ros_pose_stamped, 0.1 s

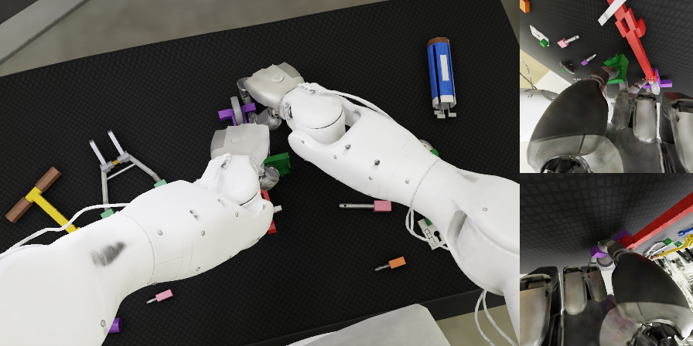R 604 -7 27, 10 28 -95, -99 4 -10, 13, tips -39 -86 193, -38 -107 193, -20 -77 100, 0 -78 94, 18 -84 82. L 469 -11 105, -3 -26 -97, 99 12 -6, 8, tips -39 88 189, -39 104 190, -22 77 101, -3 78 96, 16 84 85. Camera 239 62 940, 25 -6 -97, -24 -97 0
right_pose: {position: {x: 0.6039, y: -0.0071, z: 0.0267}, orientation: {x: -0.690, y: 0.707, z: 0.066, w: 0.137}}
right_gripper: {position: 0.0126}
right_thumb: {thumb_x: -0.0391, thumb_y: -0.0864, thumb_z: 0.1925}
right_index: {index_x: -0.0379, index_y: -0.1065, index_z: 0.1935}
right_middle: {middle_x: -0.0202, middle_y: -0.0770, middle_z: 0.1002}
right_ring: {ring_x: -0.0005, ring_y: -0.0784, ring_z: 0.0943}
right_little: {little_x: 0.0177, little_y: -0.0843, little_z: 0.0820}
left_pose: {position: {x: 0.4692, y: -0.0114, z: 0.1047}, orientation: {x: 0.654, y: 0.745, z: -0.108, w: 0.074}}
left_gripper: {position: 0.0082}
left_thumb: {thumb_x: -0.0389, thumb_y: 0.0876, thumb_z: 0.1891}
left_index: {index_x: -0.0390, index_y: 0.1037, index_z: 0.1896}
left_middle: {middle_x: -0.0221, middle_y: 0.0769, middle_z: 0.1014}
left_ring: {ring_x: -0.0035, ring_y: 0.0784, ring_z: 0.0961}
left_little: {little_x: 0.0160, little_y: 0.0837, little_z: 0.0849}

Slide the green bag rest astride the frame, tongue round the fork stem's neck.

right_pose: {position: {x: 0.6038, y: -0.0069, z: 0.0269}, orientation: {x: -0.690, y: 0.707, z: 0.066, w: 0.137}}
right_gripper: {position: 0.0000}
right_thumb: {thumb_x: -0.0390, thumb_y: -0.0863, thumb_z: 0.1926}
right_index: {index_x: -0.0379, index_y: -0.1064, index_z: 0.1934}
left_pose: {position: {x: 0.4852, y: -0.0026, z: 0.1029}, orientation: {x: 0.654, y: 0.745, z: -0.092, w: 0.095}}
left_gripper: {position: 0.0000}
left_ring: {ring_x: -0.0035, ring_y: 0.0784, ring_z: 0.0960}
